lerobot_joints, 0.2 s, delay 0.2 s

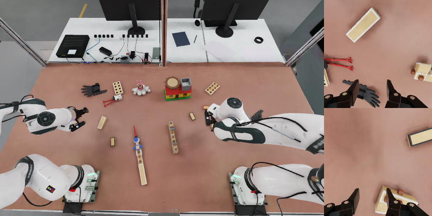R joints 7 -8 24 -161 8 153 -68, 323 -343 99, -2 0 -100, 100 3 -2, 51. L joints -29 -22 51 -166 96 169 78, 396 562 152, 47 8 -88, -50 85 -19, 51. Camera 1 -1 1046, 44 1 -90, 1 -100 -1
{"right_j1.pos": 6.7, "right_j2.pos": -8.0, "right_j3.pos": 24.3, "right_j4.pos": -160.7, "right_j5.pos": 7.9, "right_j6.pos": 153.2, "right_j7.pos": -68.2, "right_grip.pos": 57, "left_j1.pos": -29.1, "left_j2.pos": -22.1, "left_j3.pos": 51.1, "left_j4.pos": -166.3, "left_j5.pos": 95.7, "left_j6.pos": 169.4, "left_j7.pos": 78.3, "left_grip.pos": 57}

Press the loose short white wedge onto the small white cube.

{"right_j1.pos": -3.3, "right_j2.pos": -8.3, "right_j3.pos": 11.5, "right_j4.pos": -165.7, "right_j5.pos": 4.5, "right_j6.pos": 158.2, "right_j7.pos": -85.7, "right_grip.pos": 58, "left_j1.pos": -31.9, "left_j2.pos": -2.1, "left_j3.pos": 65.7, "left_j4.pos": -164.5, "left_j5.pos": 53.6, "left_j6.pos": 180.5, "left_j7.pos": 131.3, "left_grip.pos": 58}
